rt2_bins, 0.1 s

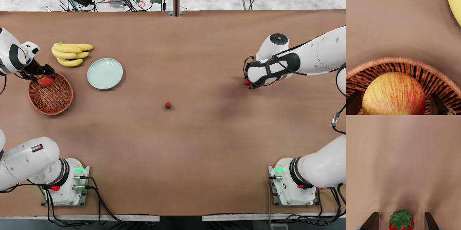R 477 -393 18, 0 -1 -100, -97 -26 0, 60. L 497 722 33, -1 -1 -100, 24 -97 1, 88. Camera -81 16 1024, 35 1 -94, 0 -100 -1

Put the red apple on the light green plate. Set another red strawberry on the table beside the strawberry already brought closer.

0 128 128 128 128 128 128 204 128 128 129 129 127 128 122
